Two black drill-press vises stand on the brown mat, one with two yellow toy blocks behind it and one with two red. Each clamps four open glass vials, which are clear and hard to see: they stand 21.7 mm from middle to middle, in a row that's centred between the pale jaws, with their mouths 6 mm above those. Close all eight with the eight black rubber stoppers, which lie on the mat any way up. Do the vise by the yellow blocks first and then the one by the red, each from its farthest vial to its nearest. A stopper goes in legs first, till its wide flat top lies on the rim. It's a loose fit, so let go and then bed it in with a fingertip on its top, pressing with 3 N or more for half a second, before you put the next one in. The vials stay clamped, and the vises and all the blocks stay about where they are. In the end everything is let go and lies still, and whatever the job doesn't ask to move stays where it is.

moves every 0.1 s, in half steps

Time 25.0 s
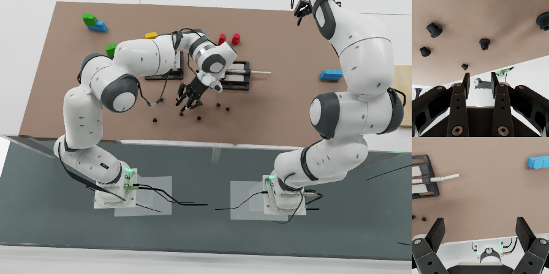C571 R603705438501600492599498485088e599651326 L473774381436561454560503420034e430674359

L501538487485524506500
L501528504492516502500
L503520514496512501500
L503514520500510500500
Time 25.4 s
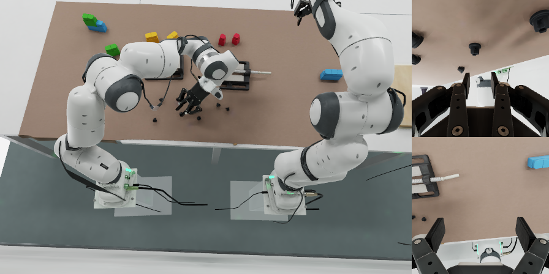C571 R603705438501600492599498485088e599651326 L472777378433558454557500418034e432676360

L505510521500510500500
L505510521502510500500
L505510521502510500500
L505510521502508500500
L507510521502508500500
L507510521502508500500
L507510521502508500500
L507510521502508500500
L507510521502508500500
L508508516500508498500
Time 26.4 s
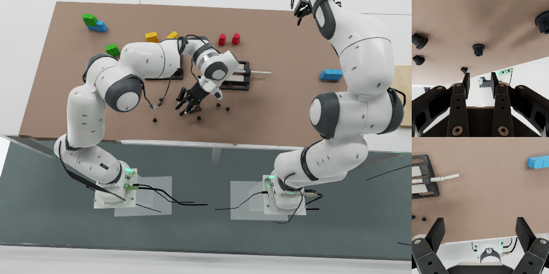C571 R603705438501600492599498485088e599651326 L472777379431558456555500416034e432676360

L511508512
L510506508
L508504508
L506502507
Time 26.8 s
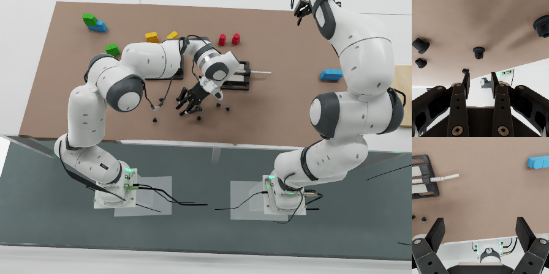C571 R603705438501600492599498485088e599651326 L472778380431558457553500415034e433677360

L506502507
L506500507
L506500507
L506500507
L505500505
L505502505
L503502505
L503502503
L503502503
L503500503
L503500503
L503508503
L503514503
L503522503
L505530503
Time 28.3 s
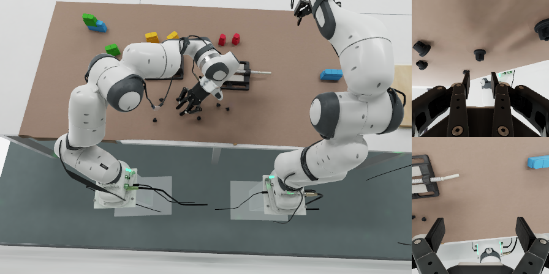C571 R603705438501600492599498485088e599651326 L472779380431557457553500415034e433678361

L505534505
L507534504
L507530504
L507524504
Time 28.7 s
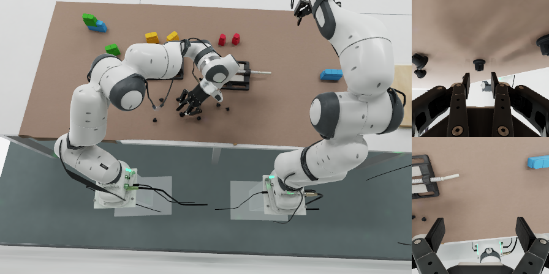C571 R603705438501600492599498485088e599651326 L472783380430557456552499415034e434679362

L505518505
L506514507
L506512507
L506512507
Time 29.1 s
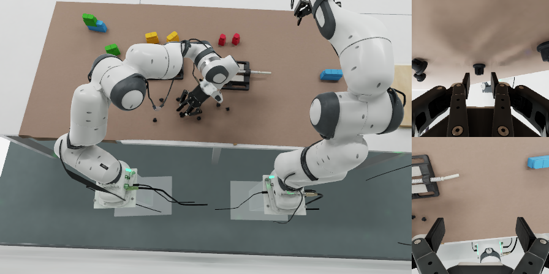C571 R603705438501600492599498485088e599651326 L472785380430557456552499415034e434680363

L505510505
L505510505
L505508505
L505508505
L505508505
L503508505
L503506503
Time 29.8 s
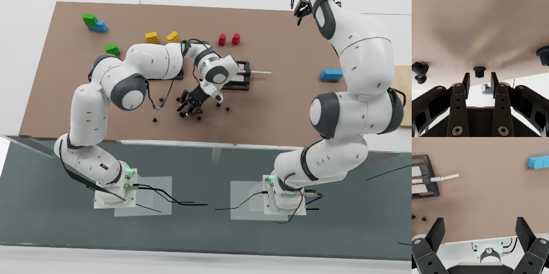C571 R603705438501600492599498485088e599651326 L473785380431558457552499415034e434680363

hold
hold
hold
hold
hold
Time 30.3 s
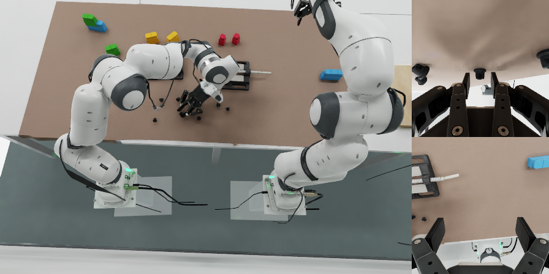C571 R603705438501600492599498485088e599651326 L473786381431558457552499415034e434680363

L500498500502498501466
L500498500502498501466
L500498500500498502467
L500500498500500502482
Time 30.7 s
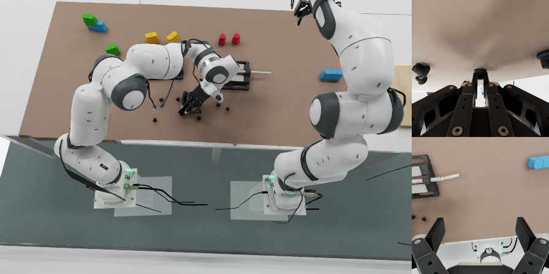C571 R603705438501600492599498485088e599651326 L473786381431558457553500415011e434680363

L500500498500500500490
L500498498500500500490
L500498498500500500490
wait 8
L498488499
L498478499
L498464499496502493490
L498450499490506484490
L496448499479514466490
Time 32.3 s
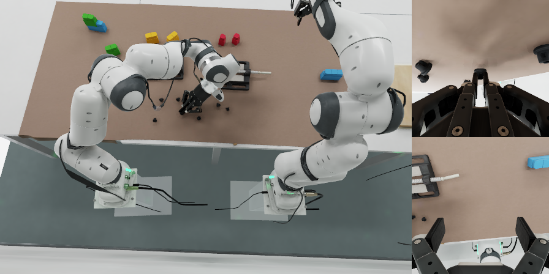C571 R603705438501600492599498485088e599651326 L474784382432560458551497414011e433679362

L491450498469520448490
L486466493461528427490
L481480488456534414490
L473488484458542405490
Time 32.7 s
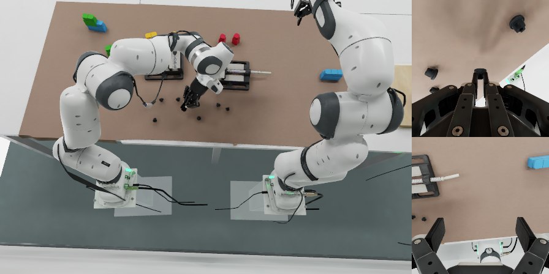C571 R603705438501600492599498485088e599651326 L476780384448573455530467411011e425671359

L471492483461546402490
L472494480468550403490
L474494480473552402490
L477496481482554402490
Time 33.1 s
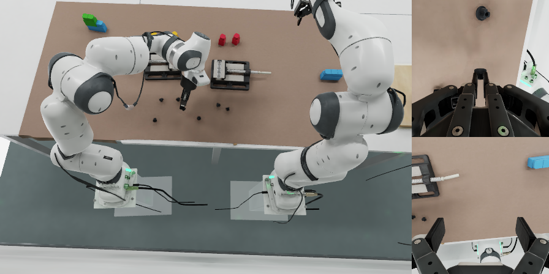C571 R603705438501600492599498485088e599651326 L475779385476584451485447417011e413662350

L479496483487554400490
L478502485496554402490
L479506489502554401490
L481514488508548409490
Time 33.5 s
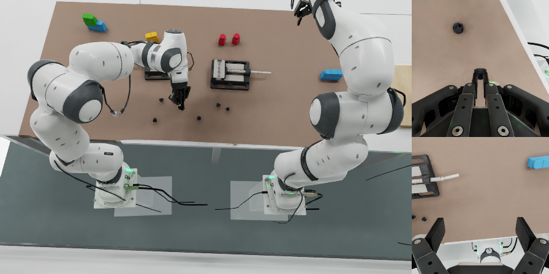C571 R603705438501600492599498485088e599651326 L475779384506585448438462431011e408656341

L481522490513544419490
L484526492512534433490
L486526493513526445490
L488518495511518460490
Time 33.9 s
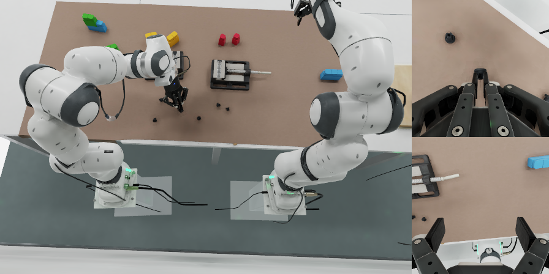C571 R603705438501600492599498485088e599651326 L474783384524583449418489444011e406655338

L491512496509512471490
L493510498506504482490
L495510497505500486490
L495510497504498491490
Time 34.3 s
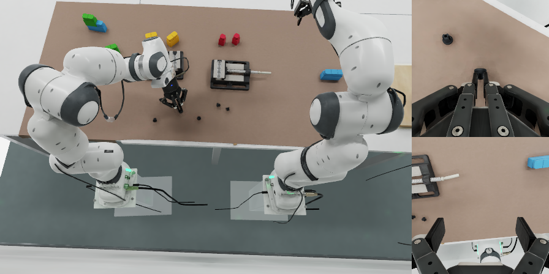C571 R603705438501600492599498485088e599651326 L473785384527582450415497448011e406655338

L495512497502498491490
L495512497502496493490
L497512497500496494490
L497512497500496492490
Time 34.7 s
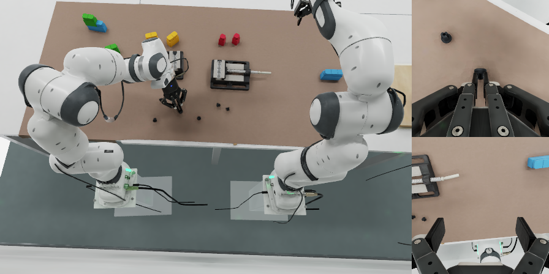C571 R603705438501600492599498485088e599651326 L473786384527582450415497448011e406655338

L497514497500496492490
L499512496500496492490
L500510498500496492490
L500508498500498492490
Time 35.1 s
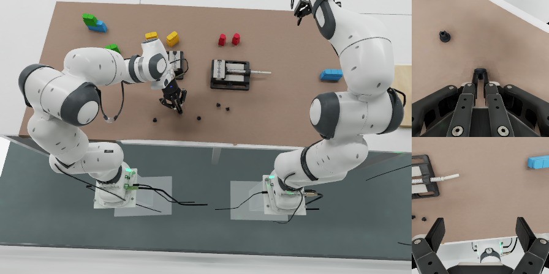C571 R603705438501600492599498485088e599651326 L473786384528582450415497448011e406655338

L500508498500498492490
L500508498500498492490
L500508498500496492490
L500508498500496492490
L500508498498496492490
L500506498498496492490
L500506498498496492490
L500506498500496492490
L500506498500496492490
L500506498500496492490
L500506498500496492490
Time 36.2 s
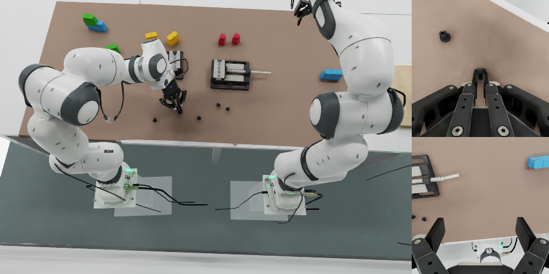C571 R603705438501600492599498485088e599651326 L473786384528582451415498448011e406655338

L500506498500496494490
L498506499
L496504499
hold
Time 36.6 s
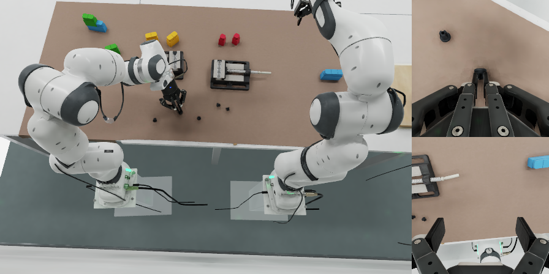C571 R603705438501600492599498485088e599651326 L473787384530582451415499447011e406655338

L498500500499500496524
L498500500499500496524
L498500500500500498524
L500500500500500498513
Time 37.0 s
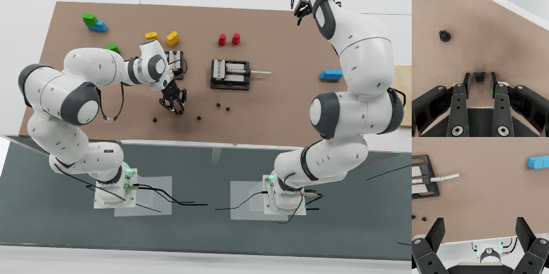C571 R603705438501600492599498485088e599651326 L473787384530582451415499447034e405655338

hold
hold
hold
hold
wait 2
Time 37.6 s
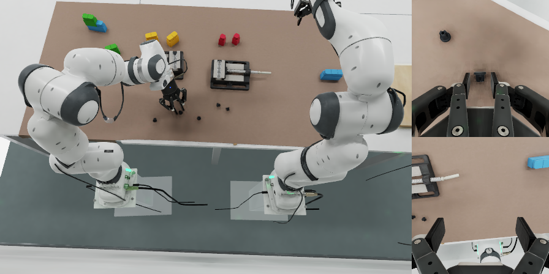C571 R603705438501600492599498485088e599651326 L473787384530582451415500447034e405655338

hold
hold
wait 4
L500492498
L500484498
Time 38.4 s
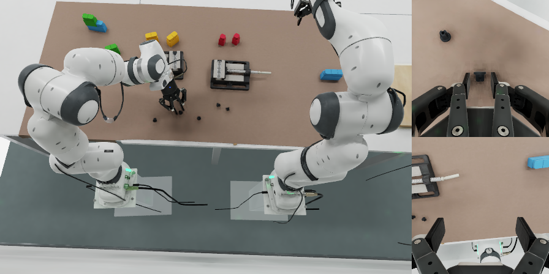C571 R603705438501600492599498485088e599651326 L473787384531581451415500447034e405655338

L500466498505500503500
L500450498510500506500
L498438499520500514500
L497430497530500521500
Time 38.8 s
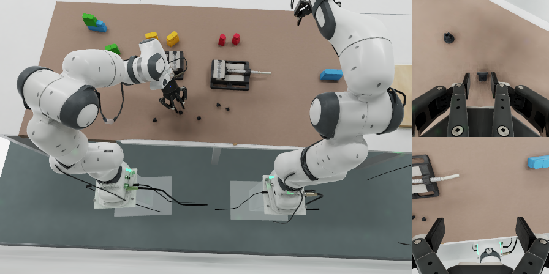C571 R603705438501600492599498485088e599651326 L474784385530583454415502447034e406654334

L496438491543498531500
L490450486551498539500
L482470486560498543500
L477482489563498546500
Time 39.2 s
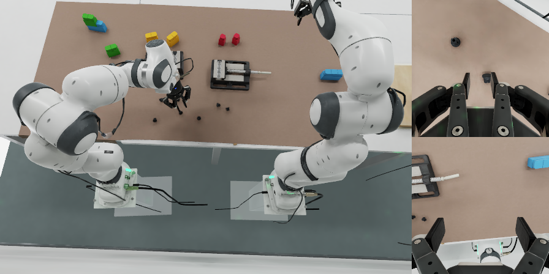C571 R603705438501600492599498485088e599651326 L476778384519594472415502448034e409652317

L474488494565496546500
L473490499565496546500
L476490502566496543500
L478488503566496541500
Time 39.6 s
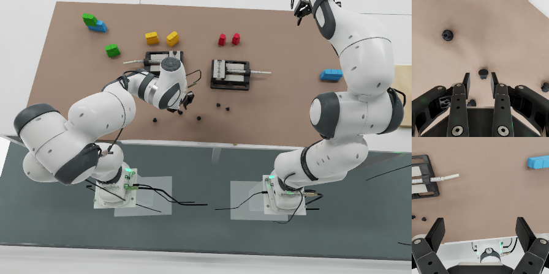C571 R603705438501600492599498485088e599651326 L476779382500600499414500448034e412653302

L479484507568496541500
L476482512568496541500
L476480518570496540500
L477478522570496540500
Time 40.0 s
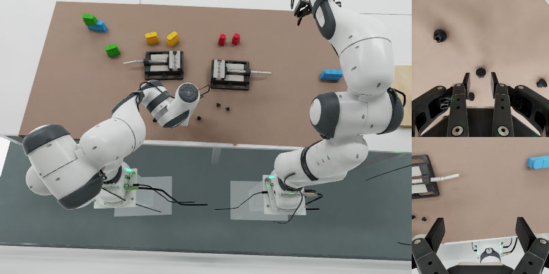C571 R603705438501600492599498485088e599651326 L476779380483595525415498448034e417657288

L478478526567498537500
L480480528564498534500
L481482530556498527500
L483486529549498525500
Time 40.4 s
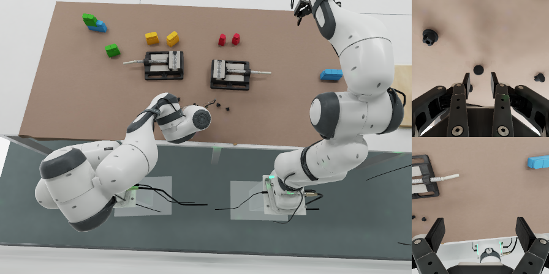C571 R603705438501600492599498485088e599651326 L475781379470584545415498448034e423665276

L486484528540498519500
L490482527534498514500
L494480524527498510500
L498480523522498507500
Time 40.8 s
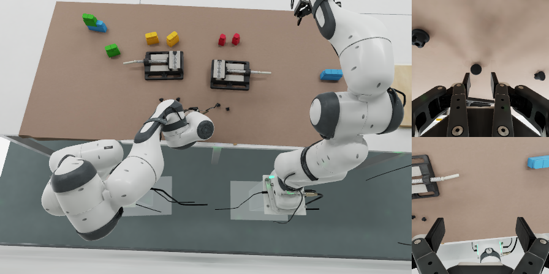C571 R603705438501600492599498485088e599651326 L473782380465578552415497447034e427670271

L499480521520498505500
L501478520517500504500
L503476520517500504500
L503476520517500502500
L503476520517500502500
L505476519517500502500
L505476519517500502500
L503476520517500502500
L505476519517500502500
L503476520517500502500
L505476519517500502500
L505476519517500502500
L505476519517500502500
L505476519517500502500
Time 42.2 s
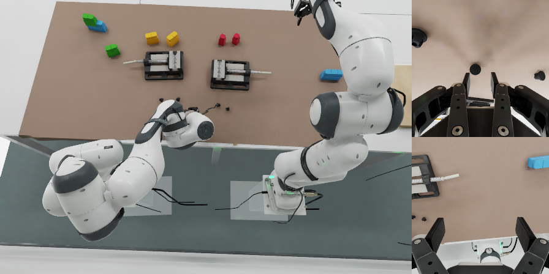C571 R603705438501600492599498485088e599651326 L473782381465577553415497447034e427670270

L505476519517500502500
L504478516515500502500
L505482511511500501500
L504488507507500502500
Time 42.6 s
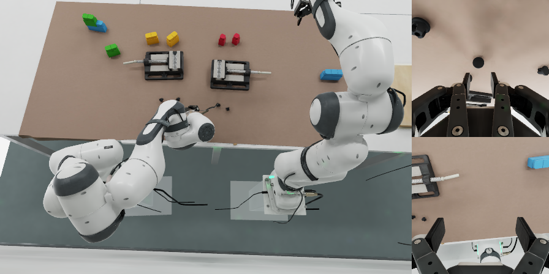C571 R603705438501600492599498485088e599651326 L473780383464574557415499447034e428671269

L503492503
L502496500
hold
hold
L502504500502496500500
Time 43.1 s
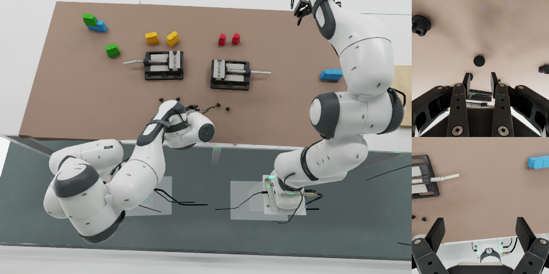C571 R603705438501600492599498485088e599651326 L473780383464574557415500447034e428672269

L502512500502494500500
L502520500
L502524501
L502526501
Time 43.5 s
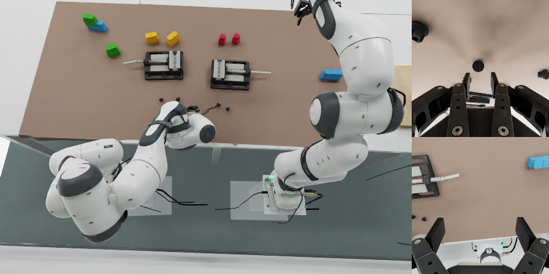C571 R603705438501600492599498485088e599651326 L473783383463573557416500445034e430672269

L505524503
L505520503
L506516500
L506512500
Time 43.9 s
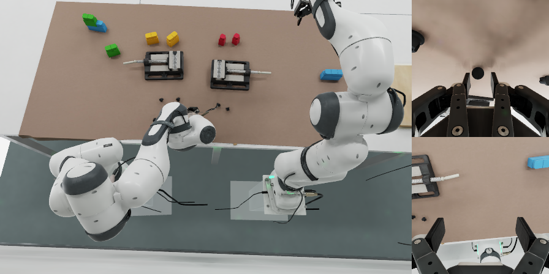C571 R603705438501600492599498485088e599651326 L472786383462573557417500445034e432673270

L506510500
L506508500
L506506500
L506504500
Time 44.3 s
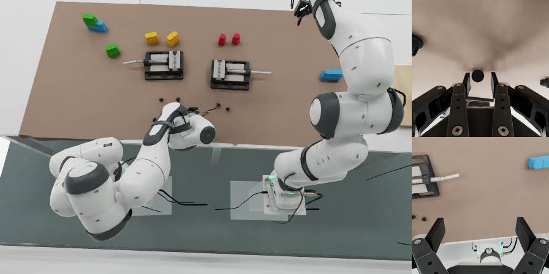C571 R603705438501600492599498485088e599651326 L472787383462573557417500445034e433673270

L508504500
L508502500
L506502499
L506502499
L504502499
L504502499
L504500499
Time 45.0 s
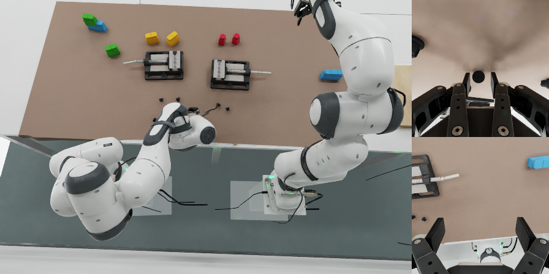C571 R603705438501600492599498485088e599651326 L473787383462573557416500445034e433673270

L504500499500500500466
L504500499500500500466
L504500499500500500467
L504500499500500500483
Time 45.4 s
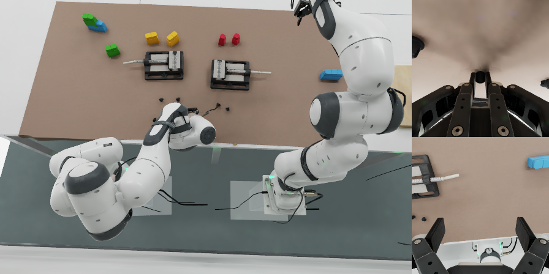C571 R603705438501600492599498485088e599651326 L473787383462573557416500445018e433673270

L504500501500500500483
L504500501500500500483
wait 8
L500492498
L500482498
L498462507496500499490
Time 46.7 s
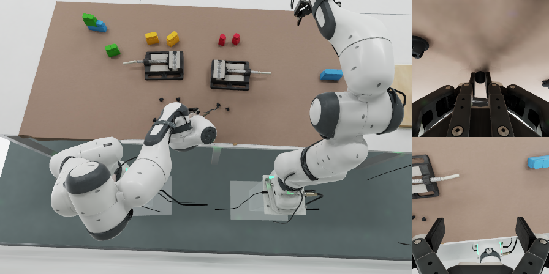C571 R603705438501600492599498485088e599651326 L474786383463573557416500445018e433673271

L494442516489502499490
L490418533477506500490
L486406543465510499490
L483418556450512496490
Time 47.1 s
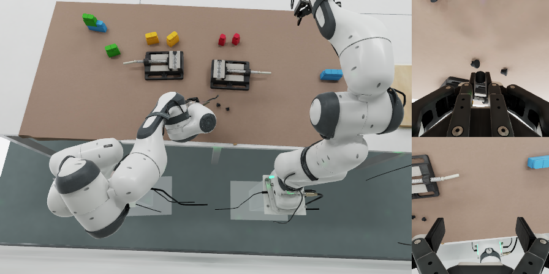C571 R603705438501600492599498485088e599651326 L473772391464575556415499447018e429670273

L483436564438514493490
L482464570429516489490
L485484574425518488490
L489504579424520486490
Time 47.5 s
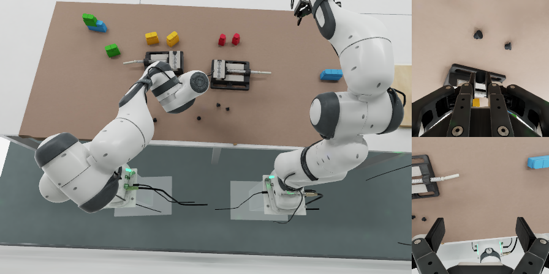C571 R603705438501600492599498485088e599651326 L470760404469587539412489454018e423659290

L492514584426520483490
L497524585427522481490
L498530585426522477490
L503534586428524475490
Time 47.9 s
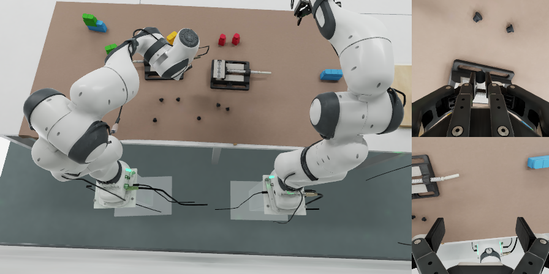C571 R603705438501600492599498485088e599651326 L467758419476596516408482465018e414653319

L505536585427524473490
L505540587429524470490
L505544587429524470490
L507546587431524470490
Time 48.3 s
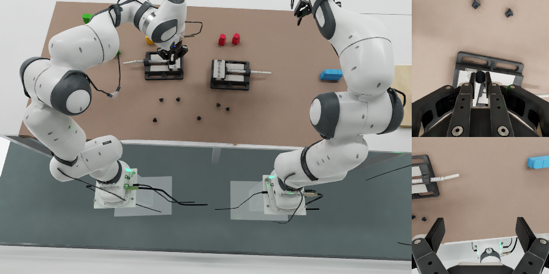C571 R603705438501600492599498485088e599651326 L464757434487599491404485477018e399660350

L511548586433526469490
L515554579439524472490
L516558572444524475490
L518568555453520479490
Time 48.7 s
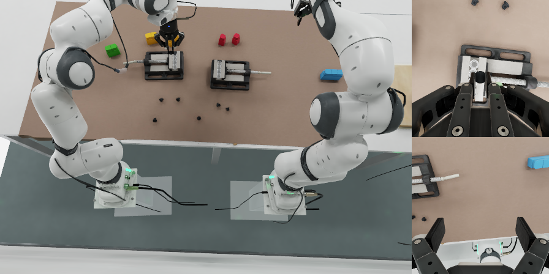C571 R603705438501600492599498485088e599651326 L462757447498595468401494488018e395675372

L519574543460518481490
L519576526468516485490
L516574515475516490490
L514566505480514495490
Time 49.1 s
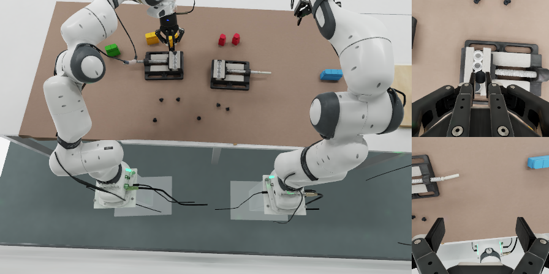C571 R603705438501600492599498485088e599651326 L463762453503591458400499491018e398688382

L511560495484512496490
L510556489487512497490
L507558488489512499490
L507556486489512499490
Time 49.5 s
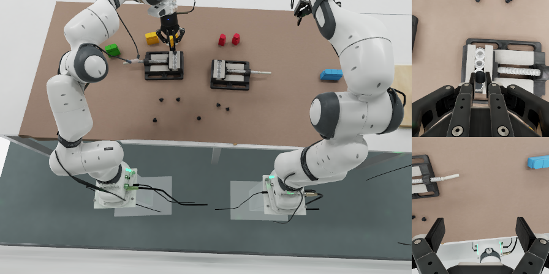C571 R603705438501600492599498485088e599651326 L464763454504590456400500491018e399691384

L506556484489512499490
L506556484489512499490
L506556484489512499490
L506556484489512499490
L506556484489512499490
L509552485490508500490
L508536490494506500490
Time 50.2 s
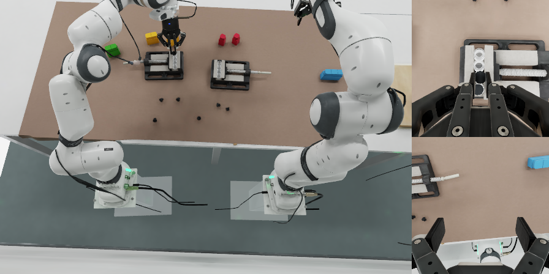C571 R603705438501600492599498485088e599651326 L464769452502588453400500496018e400693385

L505516497
hold
L497492505
L497494505
